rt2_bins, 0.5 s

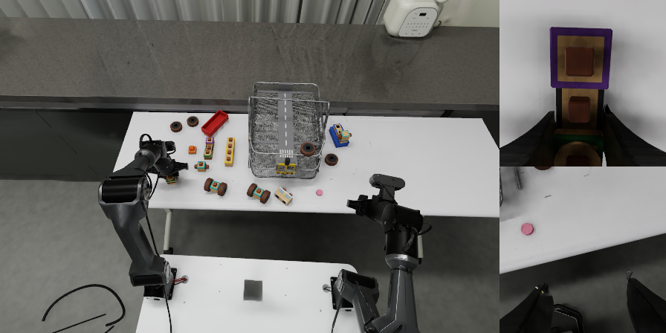R 205 -330 202, 52 -8 -85, -19 -98 -2, 55. L 371 331 35, 11 2 -99, 17 -99 0, 31. Camera -130 -2 938, 52 3 -85, 5 -100 -1

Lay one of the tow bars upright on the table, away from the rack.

0 127 128 129 128 126 129 113 128 128 116 127 128 128 211
